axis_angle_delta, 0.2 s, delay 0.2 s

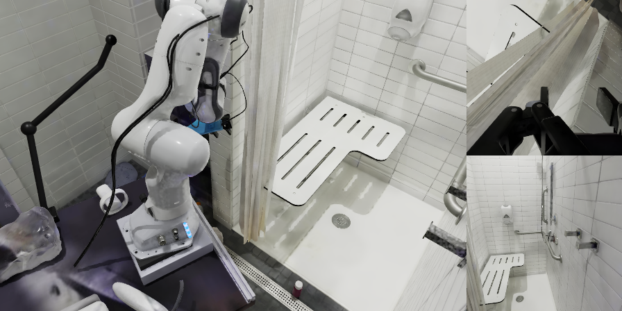R 350 339 411, 47 -3 -88, -70 59 -40, 51. Camera -172 -637 1370, 36 62 -70, 86 -50 0

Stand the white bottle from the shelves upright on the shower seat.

position: -1.4 6.3 -2.8; rotation: 0.90 -0.42 -0.08 6.6; gripper: 5.1
